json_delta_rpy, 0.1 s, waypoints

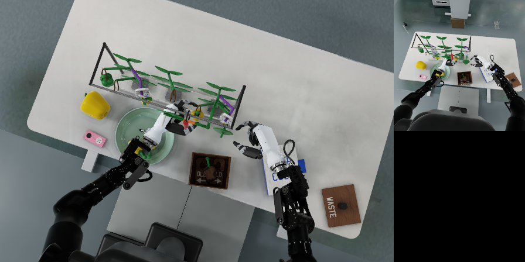R 484 -66 137, -12 96 -23, 99 12 0, 36, tips -27 115 186, -32 173 207, -38 125 157, -59 130 148, -79 136 140. L 506 78 122, 39 -92 0, 92 39 0, 50, tips 9 107 197, 10 189 202, 23 127 151, 45 133 146, 66 138 140. Camera 279 -9 1560, 12 5 -99, 35 -94 0

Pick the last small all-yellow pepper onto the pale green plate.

{"right": {"position": {"x": -0.2, "y": 0.3, "z": -0.6}, "rotation": {"roll": -0.8, "pitch": 0.0, "yaw": 0.1}, "grip": 0.43, "thumb": {"thumb_x": 0.1, "thumb_y": 0.6, "thumb_z": -0.3}, "index": {"index_x": -0.1, "index_y": -0.9, "index_z": -0.1}}, "left": {"position": {"x": 0.5, "y": -2.9, "z": 0.5}, "rotation": {"roll": -0.3, "pitch": 0.2, "yaw": -0.2}, "grip": 0.22, "thumb": {"thumb_x": 0.2, "thumb_y": 3.2, "thumb_z": 0.0}, "index": {"index_x": 1.0, "index_y": -6.8, "index_z": 0.8}}}
